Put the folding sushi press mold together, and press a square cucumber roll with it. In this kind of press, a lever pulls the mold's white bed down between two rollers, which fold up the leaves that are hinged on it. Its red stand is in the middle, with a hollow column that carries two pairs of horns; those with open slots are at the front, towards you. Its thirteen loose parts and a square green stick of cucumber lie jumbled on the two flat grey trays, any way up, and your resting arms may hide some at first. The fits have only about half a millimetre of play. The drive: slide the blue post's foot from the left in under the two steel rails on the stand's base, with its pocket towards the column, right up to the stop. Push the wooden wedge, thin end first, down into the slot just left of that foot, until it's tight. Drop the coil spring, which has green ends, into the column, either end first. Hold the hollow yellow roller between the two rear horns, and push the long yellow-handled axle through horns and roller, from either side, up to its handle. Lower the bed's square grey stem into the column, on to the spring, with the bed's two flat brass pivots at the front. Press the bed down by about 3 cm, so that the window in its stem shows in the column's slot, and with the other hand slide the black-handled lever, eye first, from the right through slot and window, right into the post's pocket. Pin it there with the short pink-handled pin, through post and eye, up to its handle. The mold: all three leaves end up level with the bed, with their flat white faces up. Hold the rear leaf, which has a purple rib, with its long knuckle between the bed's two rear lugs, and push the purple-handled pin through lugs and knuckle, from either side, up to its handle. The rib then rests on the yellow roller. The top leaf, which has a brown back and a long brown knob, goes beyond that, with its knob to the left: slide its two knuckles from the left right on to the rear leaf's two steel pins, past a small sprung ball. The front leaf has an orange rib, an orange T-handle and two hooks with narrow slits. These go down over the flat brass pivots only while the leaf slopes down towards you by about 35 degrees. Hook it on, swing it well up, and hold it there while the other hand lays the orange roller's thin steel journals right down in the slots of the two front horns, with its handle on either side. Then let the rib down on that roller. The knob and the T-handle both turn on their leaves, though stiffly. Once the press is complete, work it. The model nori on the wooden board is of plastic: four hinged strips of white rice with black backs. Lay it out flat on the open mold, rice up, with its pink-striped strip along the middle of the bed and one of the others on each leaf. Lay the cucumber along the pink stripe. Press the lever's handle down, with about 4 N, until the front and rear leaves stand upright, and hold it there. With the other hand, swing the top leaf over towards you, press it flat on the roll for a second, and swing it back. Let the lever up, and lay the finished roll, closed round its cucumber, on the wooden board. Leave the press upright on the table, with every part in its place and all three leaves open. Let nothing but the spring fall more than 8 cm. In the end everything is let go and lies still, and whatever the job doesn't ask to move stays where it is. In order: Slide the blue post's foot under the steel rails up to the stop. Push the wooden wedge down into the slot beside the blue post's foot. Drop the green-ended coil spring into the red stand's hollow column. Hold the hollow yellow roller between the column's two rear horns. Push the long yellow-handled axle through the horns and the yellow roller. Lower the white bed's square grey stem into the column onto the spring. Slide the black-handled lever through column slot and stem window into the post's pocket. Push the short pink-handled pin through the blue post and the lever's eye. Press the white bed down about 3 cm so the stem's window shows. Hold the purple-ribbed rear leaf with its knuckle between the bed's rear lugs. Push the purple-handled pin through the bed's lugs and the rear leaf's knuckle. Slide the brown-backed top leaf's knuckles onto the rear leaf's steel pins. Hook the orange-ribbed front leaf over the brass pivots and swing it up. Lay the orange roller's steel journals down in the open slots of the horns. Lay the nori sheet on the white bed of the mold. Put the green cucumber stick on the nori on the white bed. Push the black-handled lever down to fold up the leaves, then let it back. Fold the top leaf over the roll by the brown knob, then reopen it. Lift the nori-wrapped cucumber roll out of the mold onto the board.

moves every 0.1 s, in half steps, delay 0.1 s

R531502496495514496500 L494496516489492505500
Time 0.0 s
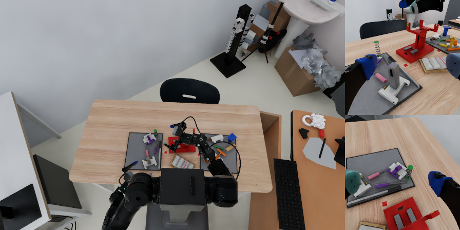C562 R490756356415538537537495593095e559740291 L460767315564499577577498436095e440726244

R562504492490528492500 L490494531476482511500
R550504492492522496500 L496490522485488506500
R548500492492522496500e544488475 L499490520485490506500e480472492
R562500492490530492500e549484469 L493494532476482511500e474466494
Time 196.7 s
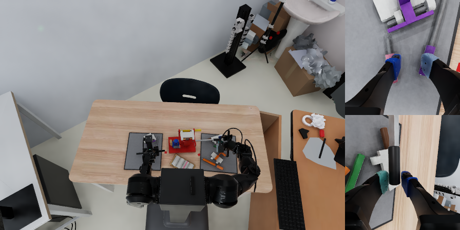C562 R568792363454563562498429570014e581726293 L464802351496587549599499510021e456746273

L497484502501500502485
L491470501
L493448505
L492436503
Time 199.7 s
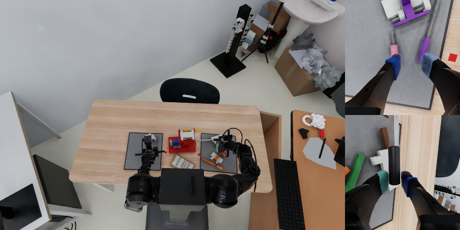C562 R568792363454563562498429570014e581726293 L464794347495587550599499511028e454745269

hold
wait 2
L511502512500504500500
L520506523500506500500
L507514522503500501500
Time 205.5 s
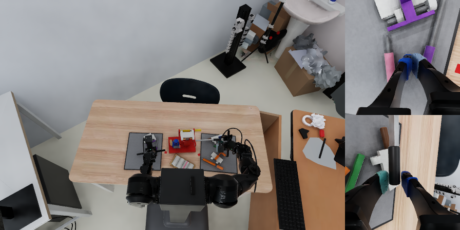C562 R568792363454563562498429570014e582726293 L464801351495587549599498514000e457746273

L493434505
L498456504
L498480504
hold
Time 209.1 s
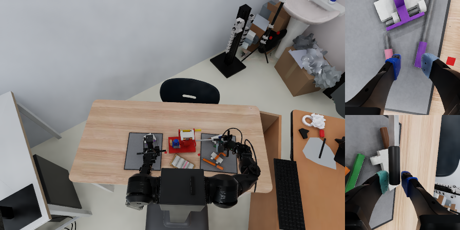C562 R568792363454563562498429570014e582726293 L465797349496587549599499511028e456745271

L494522516
L500512522
L500510517
L501504512503500501472
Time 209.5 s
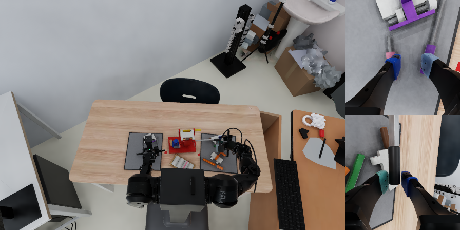C562 R568792363454563562498429570014e582726293 L464802350495587549599499513028e457746273

L502498506503500501472
L499482506501500502485
L495468503
L496446505
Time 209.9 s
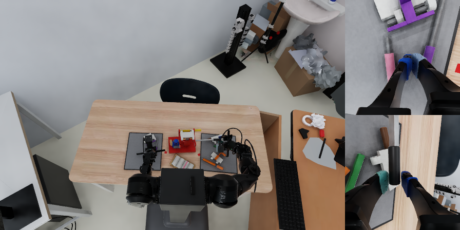C562 R568792363454563562498429570014e582726293 L464801351495587548599498513000e457746274

L495432506
L497454507
L497480507
hold
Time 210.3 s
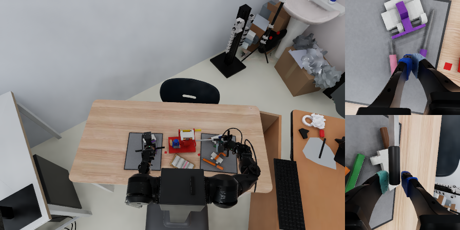C562 R568792363454563563498429570014e582726293 L464792352495587550599498512000e455745273

hold
hold
hold
hold
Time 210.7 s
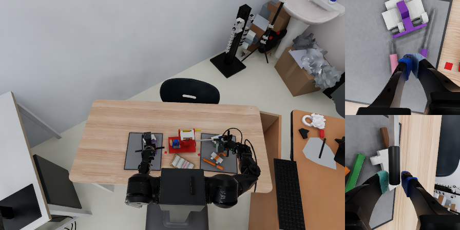C562 R568792363454563563498429570014e582726293 L464792352495587549599499512000e455745273

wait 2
L510494490500504500529
L519490482502508499529
L520492479500508500520
L508506483
L499512491500498500500
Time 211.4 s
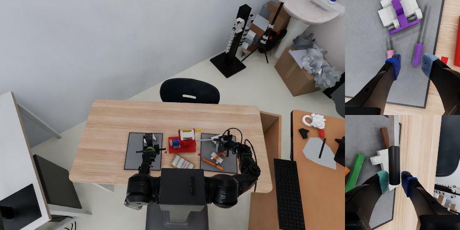C562 R568792363454563563498429570014e582726293 L466790350496586550600499509028e454745271

L495518489
L495520489
L495520489496496498500
L496518491
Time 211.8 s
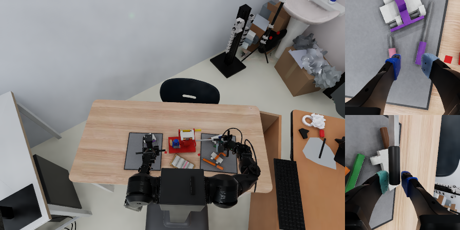C562 R568792363454563563498429570014e582726293 L465792348495586551599500510028e454745270

L499514491
L500510493
L501506494
L502504496
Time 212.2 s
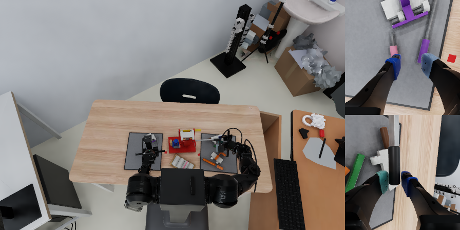C562 R568792363454563563498429570014e582726293 L464793347495587550599499511028e454745269

L502504496
L502504496
L502504499
hold
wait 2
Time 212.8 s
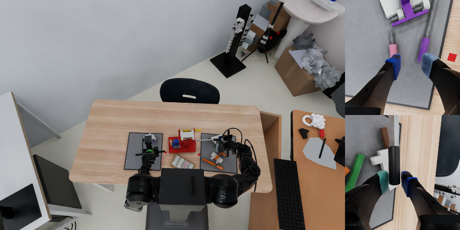C562 R568792363454563563498429570014e582726293 L464794347495587549599499512028e454745269

hold
L508502512500502500500
L519506524500506500500
L505516518503500501500
L486524507503492501500
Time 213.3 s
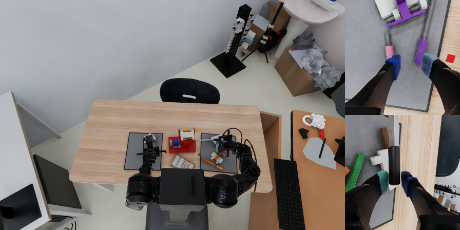C562 R568792363454563563498429570014e582726293 L466796349496587549599498510028e455745271

L485528506498494501500
L493522515
L501514519
L501510516
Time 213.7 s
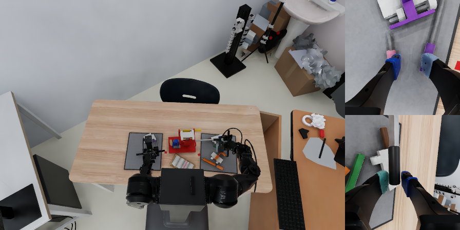C562 R568792363454563563498429570014e582726293 L464801350494587549599499513028e457746272

L501506509502500499472
L501500504502500499472
L498484504501500502485
L496470501
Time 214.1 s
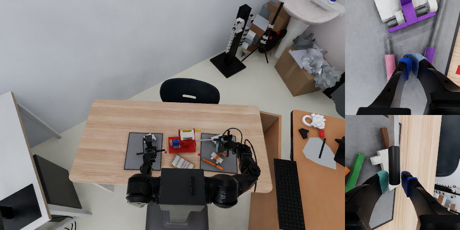C562 R568792363454563563498429570014e582726293 L464802351495587549599498513000e457746274

L497448502
L495436503
L497458502
L497482502
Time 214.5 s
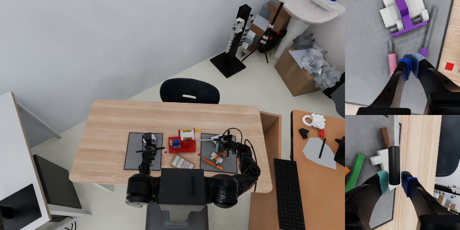C562 R568792363454563563498429570014e582726293 L464793352495587550599498513000e455745273

L496498498
L496500498
L497498499
L497498499
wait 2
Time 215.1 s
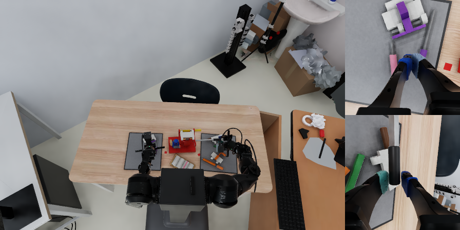C562 R568792363454563563498429570014e582726293 L464791352495587550599498513000e455745273

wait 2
L509494489500504500529
L518490480500506500529
L519492482500506500520
L509502489
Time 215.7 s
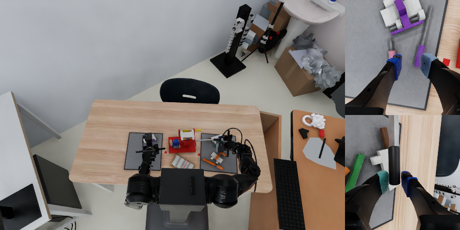C562 R568792363454563563498429570014e582726293 L465790350495587550599499511027e454745271

L500510493500500500500
L497516492499498498500
L494516492
L494518492499496498500
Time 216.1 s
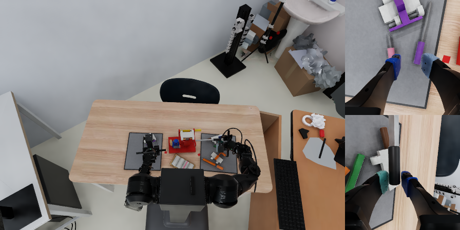C562 R568792363454563563498429570014e582726293 L465791348495586550599499511028e454745270

L495516493
L498514494
L499508496
L502504499
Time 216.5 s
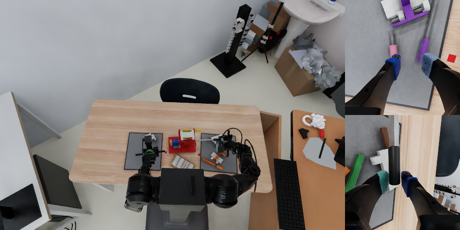C562 R568792363454563563498429570014e582726293 L464794347494586550599499512028e454745269

hold
hold
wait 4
L508502512500504500500
L519506524500508500500
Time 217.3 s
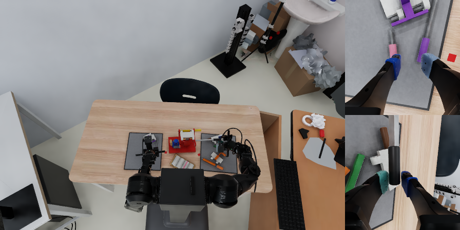C562 R568792363454563563498429570014e582726293 L464795347495587549599499512028e455745269

L505516518500502500500
L488524508500494500500
L486528507
L494522516
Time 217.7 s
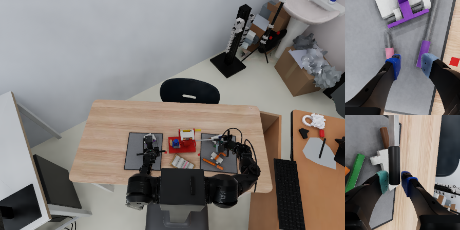C562 R568792363454563563498429570014e582726293 L464799349495587548599499512028e456745271

L499514520
L499512513
L498506508503500501472
L500498507503500501472
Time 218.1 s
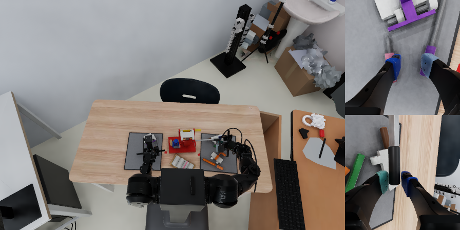C562 R568792363454563563498429570014e582726293 L464802351495587549599499513021e457746274

L498482504500500500486
L495468503
L495446506
L493434505
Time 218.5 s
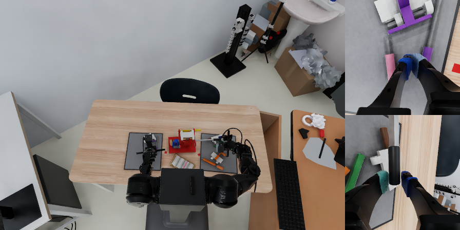C562 R568792363454563563498429570014e582726293 L464798351496587548599498513000e456746274

L498456504
L497484502
hold
L498500497
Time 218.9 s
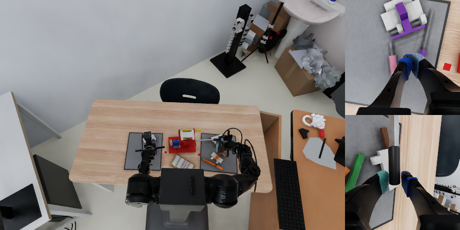C562 R568792363454563563498429570014e582726293 L464792352496587550599498512000e455745274

hold
hold
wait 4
R506500501 L489504481501496502529
R510500500 L482506464502492503529
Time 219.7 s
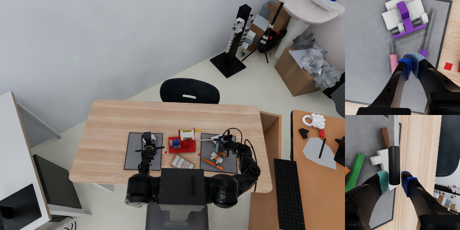C562 R568792363454563562498429570014e582726293 L463792351495587550599498513004e454745273

R514500500 L479508459499490503520
R511498505 L485504471501492502500
R506498505 L489500483
R498498504 L492508488
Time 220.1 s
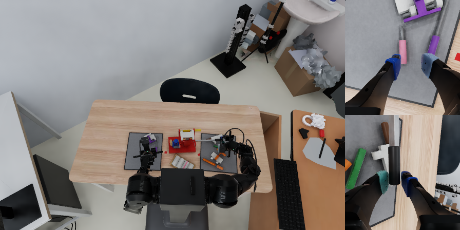C562 R571792363454563562499429571014e581726293 L460793344491587549598500518028e454744266

R492498503 L493512493502496499500
R491498501 L493514493e514502493
R493498500 L494516492
R493502497 L495516493499496498500
